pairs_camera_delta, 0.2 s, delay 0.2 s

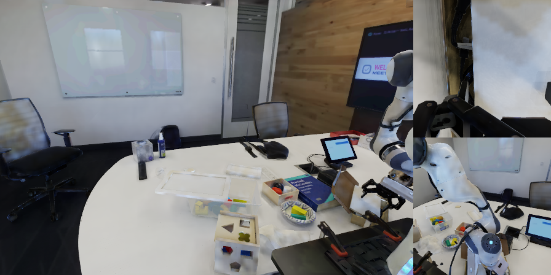R 788 318 957, -27 81 52, -70 -53 47, 88. Camera 670, 2 -94 -35

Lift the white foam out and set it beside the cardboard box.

position x=+5 y=+7 z=+7 rotation rx=-0.6 ry=+0.6 rz=-1.0 grip=-1
